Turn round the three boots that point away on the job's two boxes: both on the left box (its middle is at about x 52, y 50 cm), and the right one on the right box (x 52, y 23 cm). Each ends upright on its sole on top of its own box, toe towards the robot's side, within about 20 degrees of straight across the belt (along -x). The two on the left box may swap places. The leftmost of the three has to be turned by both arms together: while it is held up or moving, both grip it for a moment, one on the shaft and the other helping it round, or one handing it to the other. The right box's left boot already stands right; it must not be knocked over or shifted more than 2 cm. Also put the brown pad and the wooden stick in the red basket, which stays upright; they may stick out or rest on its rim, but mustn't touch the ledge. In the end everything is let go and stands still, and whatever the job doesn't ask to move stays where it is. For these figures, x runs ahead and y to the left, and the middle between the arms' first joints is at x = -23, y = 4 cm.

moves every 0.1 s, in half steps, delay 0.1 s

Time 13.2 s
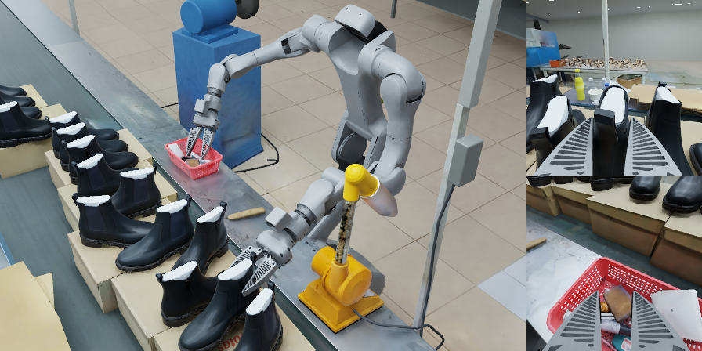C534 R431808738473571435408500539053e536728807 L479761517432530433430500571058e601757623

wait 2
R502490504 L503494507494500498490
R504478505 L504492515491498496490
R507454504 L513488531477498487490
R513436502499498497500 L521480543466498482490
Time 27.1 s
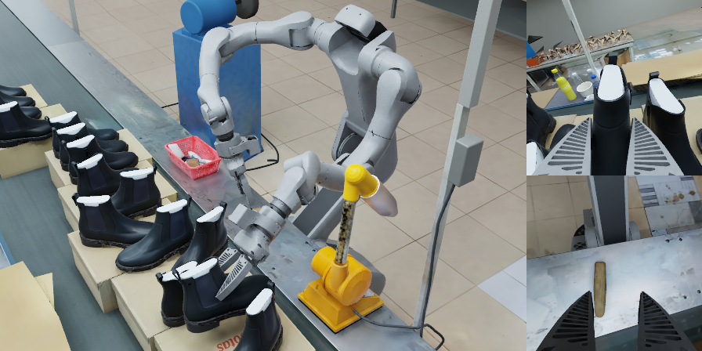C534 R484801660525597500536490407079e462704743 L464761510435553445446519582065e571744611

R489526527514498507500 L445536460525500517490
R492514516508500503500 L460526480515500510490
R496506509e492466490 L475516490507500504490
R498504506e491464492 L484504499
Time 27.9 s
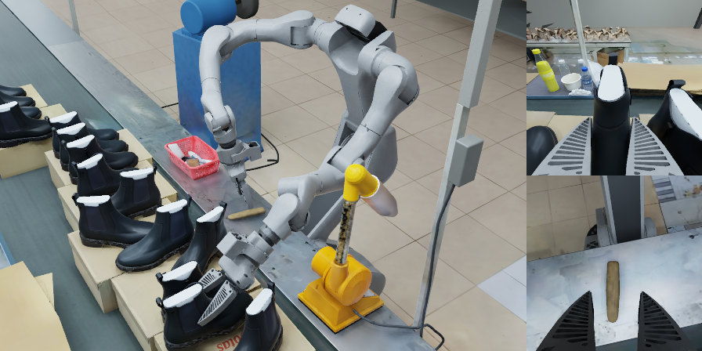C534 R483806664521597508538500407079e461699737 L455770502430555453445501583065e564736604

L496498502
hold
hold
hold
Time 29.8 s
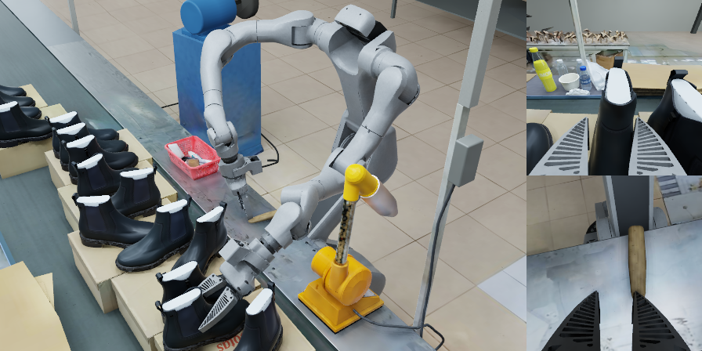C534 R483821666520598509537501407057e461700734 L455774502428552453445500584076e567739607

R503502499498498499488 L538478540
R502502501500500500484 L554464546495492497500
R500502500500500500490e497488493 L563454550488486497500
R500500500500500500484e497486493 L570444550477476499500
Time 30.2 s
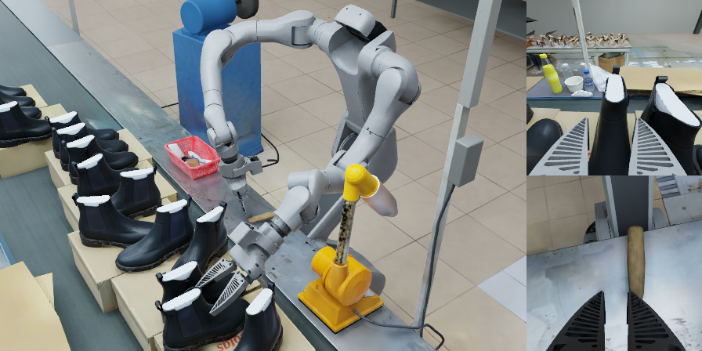C534 R483821666521597509537500407036e461699734 L462765510430550449443503582076e570745614

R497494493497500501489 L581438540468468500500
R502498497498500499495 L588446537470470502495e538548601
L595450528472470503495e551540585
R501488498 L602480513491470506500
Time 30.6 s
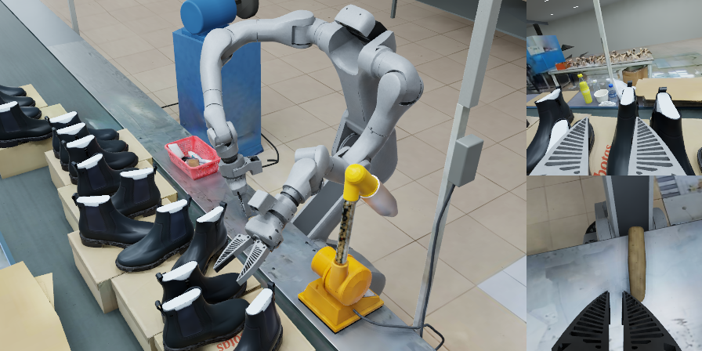C534 R483821666521597508537500407021e461698733 L478750516442535426427518566072e574754632

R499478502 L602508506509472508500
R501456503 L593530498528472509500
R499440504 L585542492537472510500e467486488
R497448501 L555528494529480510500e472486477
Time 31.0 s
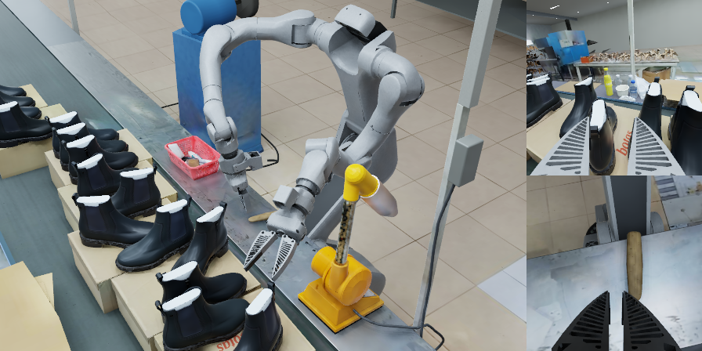C534 R484815666521597508537500407021e460695734 L497752517456539419415509551071e575756641

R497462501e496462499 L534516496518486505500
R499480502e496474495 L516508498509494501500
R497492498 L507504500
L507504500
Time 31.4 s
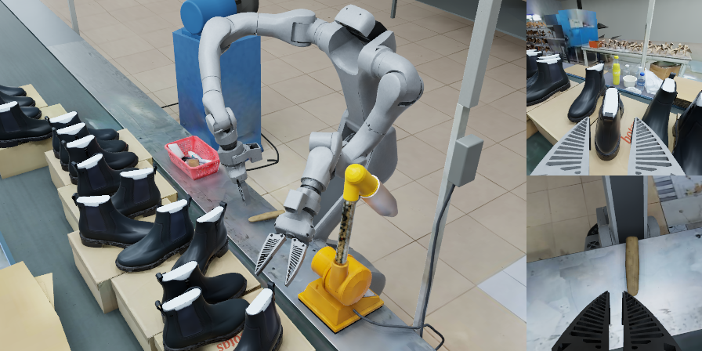C534 R483809666521598508537500407021e459689735 L503754515460546421411500545071e571755638

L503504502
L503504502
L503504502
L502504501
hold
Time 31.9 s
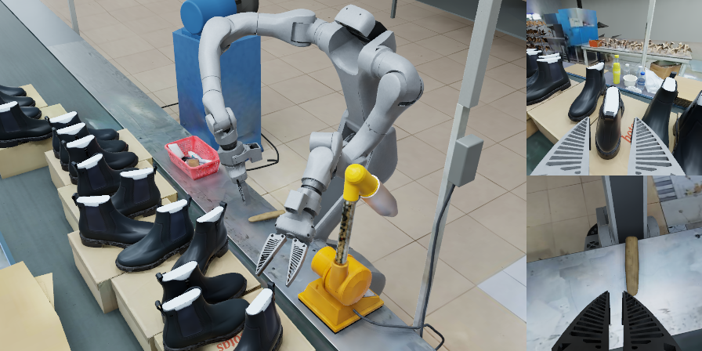C534 R483808666521597508537500407021e459689735 L503754516460547421411500545071e571755638

hold
R508500498500500500506
R514498497501500498506
R525496495503500495518
R534494492503500495516
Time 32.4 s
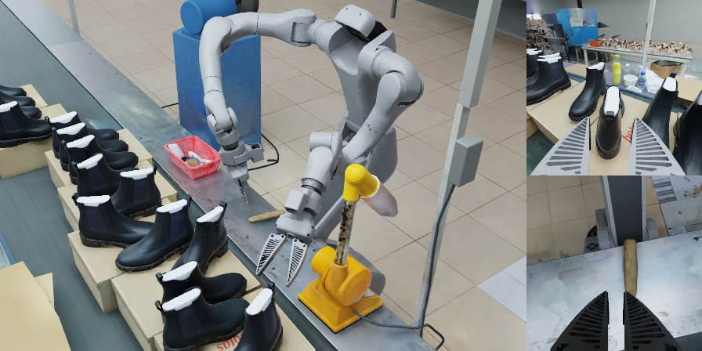C534 R486808665522597508537500407029e459689734 L503755516460547421411500545071e571755638

R544492491503500492529e501492477
R553490492504500491522e503492473
R544490489503500492526
R541492489503500492517
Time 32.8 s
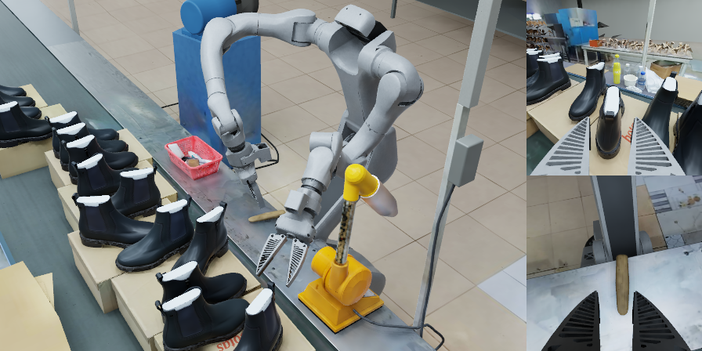C534 R495807664528595510536500407062e459688730 L503755516460547421411500545071e571755638

R529496493503500495514
R517498497502500497508
R507500497500500500505e501490491
Re500488493
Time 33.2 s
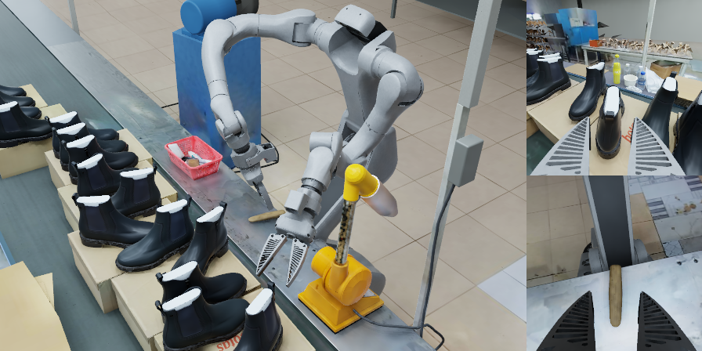C534 R500806662531594512536500407079e460689728 L503755516460547421411500545071e571755638

hold
hold
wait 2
R503510502500500500494
R505522503500500500494
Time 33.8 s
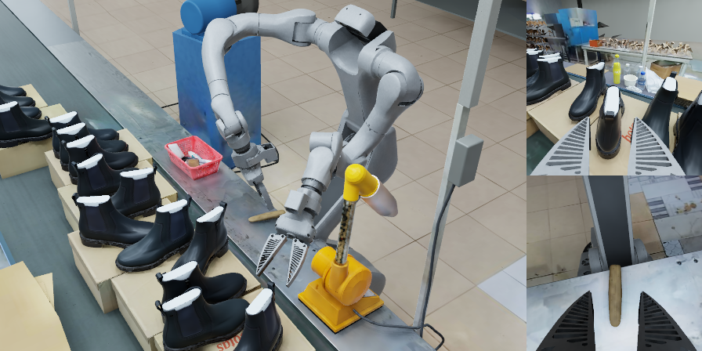C534 R500806662531594511536499407078e460688727 L503755516460547421411500545071e571755638

R507542504503500499484
R507556504502500501488
R504556505500500500490
R502550504
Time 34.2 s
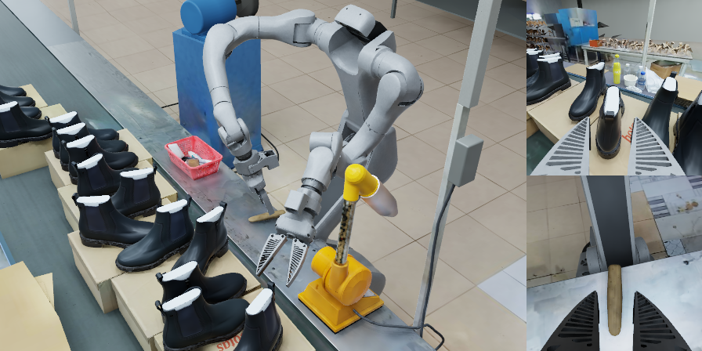C534 R502814663531594512536500407059e461692725 L503755516460547421411500545071e571755638

R501536503
R502526504
R499516502
R499510502
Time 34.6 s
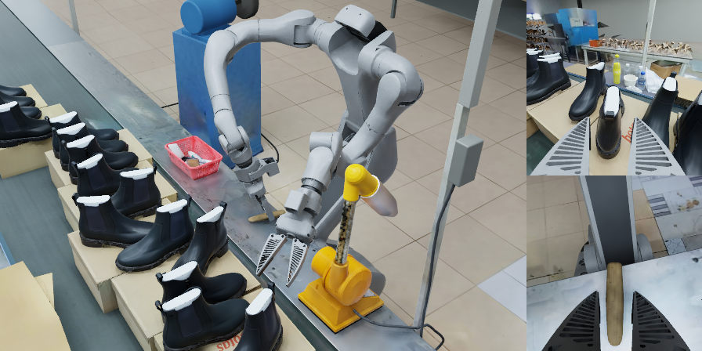C534 R502820663531594512535500406056e462696724 L503755516461547421411500545071e571755638

R497506501500498500489
R497504501500498500489
R497502501500498500484
R499502502499500502490
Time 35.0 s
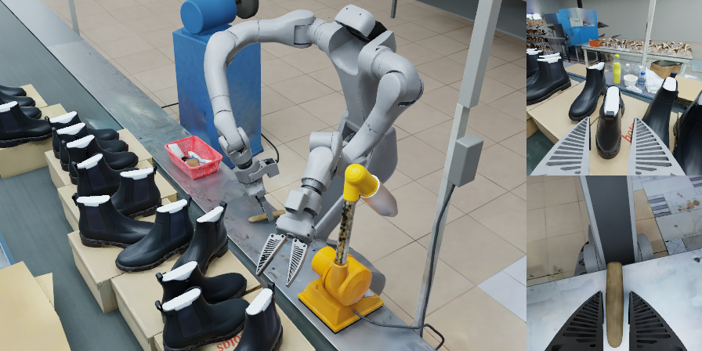C534 R502820663531594512536500407041e462696724 L503755516461547421411500545071e571755638

R496502502499500502483
R499500502500500500489
R497500501500500500492
R497500501500500500493
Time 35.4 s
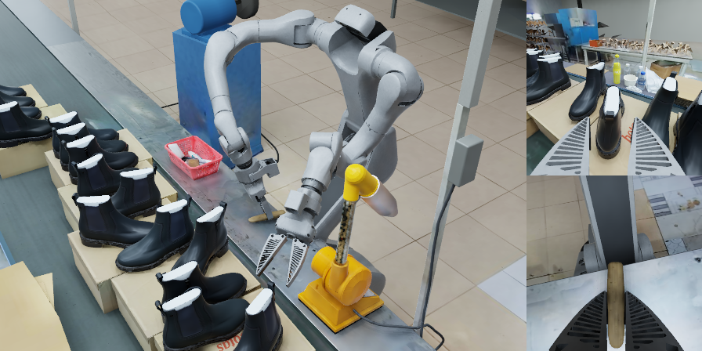C534 R502821663531594511536500407029e462696724 L503755516461547421411500545071e571755638

R500488500500500500493
R500478500
R500454500
R501436498
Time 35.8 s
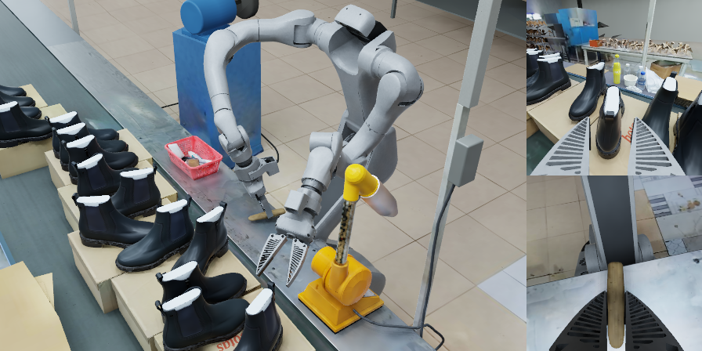C534 R502818663531594512536500407029e461695725 L503755516461547421411500545071e571755638

R498444496
R498460496
R499480497
R499490497
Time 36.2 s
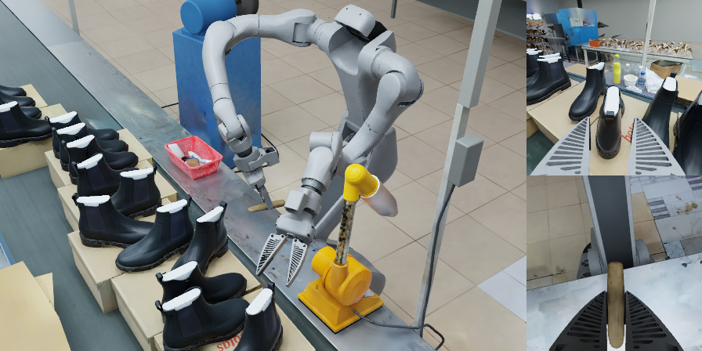C534 R502809663531594512536500407029e460689727 L503755516461547421411500545071e571755638

R501496498
R501496498
R501496498
R503496499
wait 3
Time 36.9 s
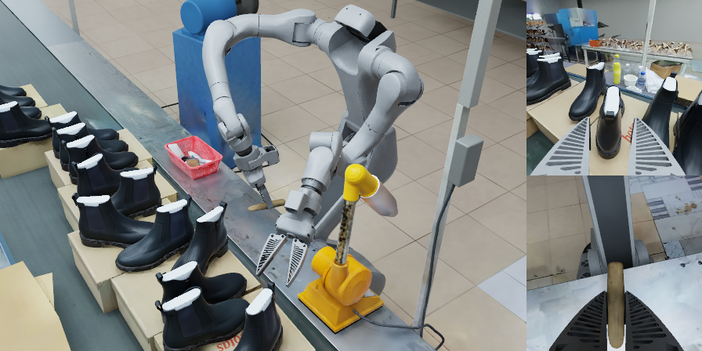C534 R502808663531594512536500407029e460689728 L503755516461547421411500545071e571755638

hold
R492498509
R482494519499502497490
R461490544498506496490
R443488563496510492490
R427482576492514490490
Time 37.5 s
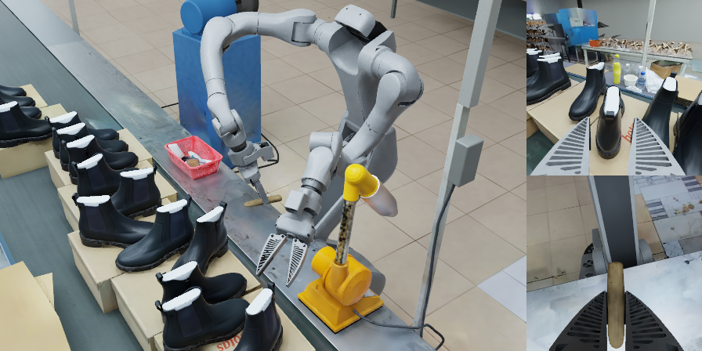C534 R497807669534594510533498406029e459688735 L503755516461547421411500545071e571755638

R418478587492516490490
R411476590492518490490
R409476588492518490490
R410478591492518490490e527518586 L497508491
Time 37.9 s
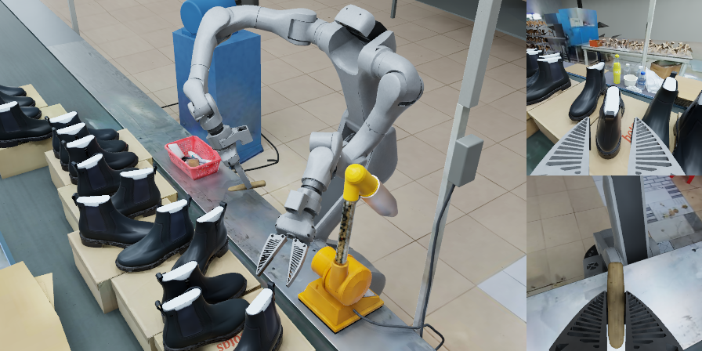C534 R482802686542591501523491403029e461687755 L503755516461547421411500545071e571755638

R411478597492518490490e525524570 L493518481500502500500
R416484600497518491490 L480532462
R419486600498520492490 L469544446499506502500
R420494601501522498490 L462542438499506502500e508494460
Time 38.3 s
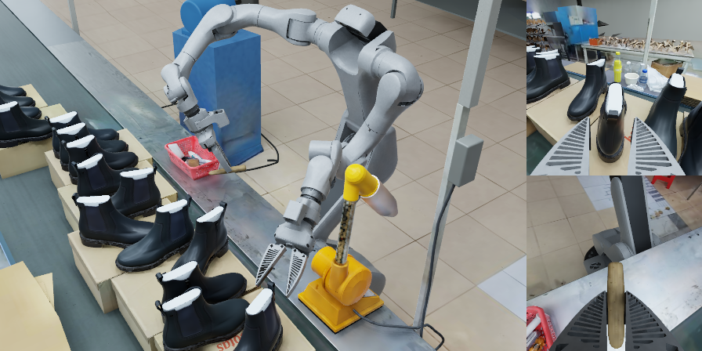C534 R464797704547588492510485402029e465689769 L502761510460547421411500545071e572754636

R421502603507526504490 L461538436e506490451
R421506603511528509490 L475524447
R419506602513530513490 L480514465
R420510605516530516490 L487502484499502502460
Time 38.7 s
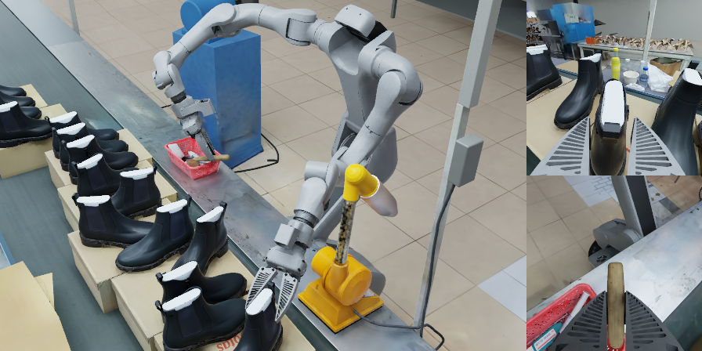C534 R448797723542590487492490401029e469690776 L496769499459547422412500547071e572753630

R421512603516532516490 L493496496499502502460
R434522588514526512490 L493496500501502503460
R447530572512522511490 L492498502501502503460e513502487
R469540546507512507490e498500496 L491498503502502501460e516502487
